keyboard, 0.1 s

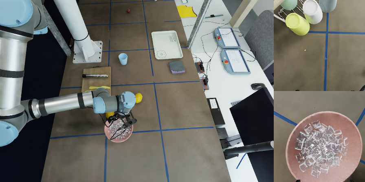R -131 901 267, -28 96 -1, -81 -24 -54, 88. L -80 790 1827, -4 100 1, 8 1 -100, 87. Camera 1057, -1 89 46, 100 1 0

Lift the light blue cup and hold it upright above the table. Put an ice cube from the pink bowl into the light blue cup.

L> d4 f6 s15 i1 e1
